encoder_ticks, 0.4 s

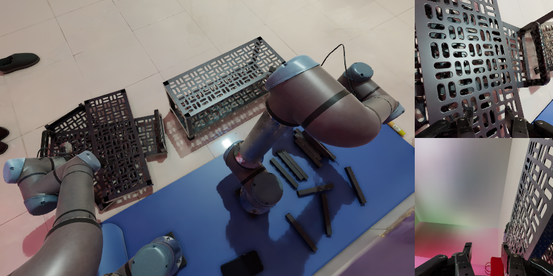R joints 2 -77 107 -24 -34 -277, 364 -488 319, 80 60 7, 8 1 -100, 45. L joints 97 -83 122 -124 -126 209, 434 264 131, -1 -59 -81, -33 -76 56, 48. Camera -2 24 1003, 34 -20 -92, -51 -86 0
2071,1171,3268,1779,1661,-1105,45,3153,1105,3438,635,616,4427,48

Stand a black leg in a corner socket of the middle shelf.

2071,1171,3268,1779,1661,-1105,45,3400,1206,3341,914,529,4650,49
